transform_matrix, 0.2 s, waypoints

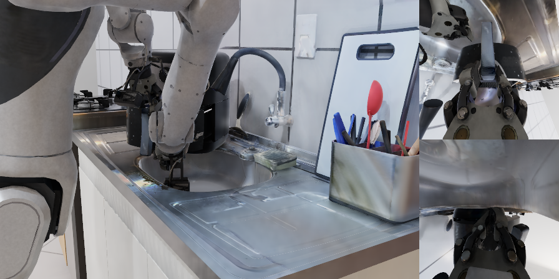R 343 145 -4, 27 76 -59, -94 34 0, 0. L 300 185 143, 25 23 -94, -63 77 2, 30. Camera -90 -913 320, 46 86 -22, 88 -47 0
right matrix: -0.207 -0.940 0.273 0.343 -0.556 0.342 0.757 0.145 -0.805 0.005 -0.593 -0.004; gripper: 0.000
left matrix: -0.734 -0.633 0.246 0.300 -0.591 0.774 0.229 0.185 -0.335 0.023 -0.942 0.143; gripper: 0.030

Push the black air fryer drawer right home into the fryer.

right matrix: -0.198 -0.942 0.269 0.346 -0.553 0.334 0.763 0.158 -0.809 0.002 -0.587 -0.014
left matrix: -0.725 -0.635 0.267 0.310 -0.590 0.773 0.236 0.190 -0.356 0.013 -0.934 0.144; gripper: 0.000
